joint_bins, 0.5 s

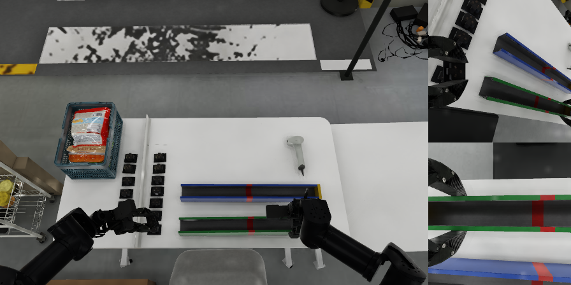R joints -26 -52 59 -104 25 47 65, 351 -287 46, 0 1 -100, 100 -3 0, 62. L joints -32 70 -66 -94 31 7 -34, 380 249 96, 20 -59 -79, -95 -31 0, 32. Camera 70 6 1362, 45 0 -90, -4 -100 -1

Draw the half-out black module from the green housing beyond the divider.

128 128 128 128 128 128 128 57 148 150 136 116 182 137 184 0
